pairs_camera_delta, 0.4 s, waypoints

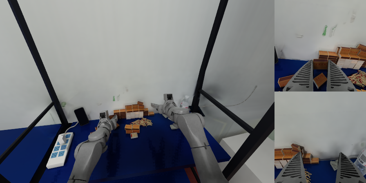R 171 95 832, -8 -6 100, 100 -4 7, 119. L -186 189 820, -4 -9 100, 98 -18 2, 47. Base. Camera 685, 1 -87 -49

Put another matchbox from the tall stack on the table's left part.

R: position x=+0 y=+0 z=+0 | L: position x=-103 y=+71 z=-99 rotation rx=-1.3 ry=-0.4 rz=+8.4 grip=-1 | base forward=+0 left=+0 turn_left=+0.0
